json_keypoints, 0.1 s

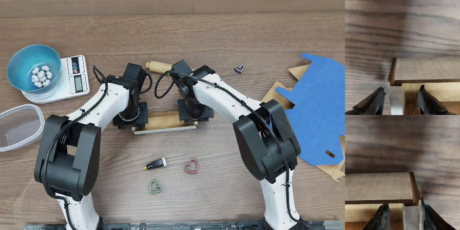R 345 -44 22, -3 0 -100, 6 -100 0, 27. L 331 148 25, -2 -1 -100, 6 -100 0, 28. Camera 26 22 900, 36 0 -93, -2 -100 -1
{"right": {"points": [348.2, -44.7, 142.0, 343.6, -20.9, 22.2, 346.3, -67.9, 22.0]}, "left": {"points": [333.7, 148.7, 145.2, 332.5, 124.1, 25.3, 329.7, 171.9, 25.1]}}

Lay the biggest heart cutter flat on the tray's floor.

{"right": {"points": [350.4, -46.9, 167.7, 349.9, -22.0, 47.9, 352.5, -69.6, 47.5]}, "left": {"points": [335.6, 146.2, 164.3, 337.5, 121.5, 44.4, 334.4, 169.7, 44.1]}}
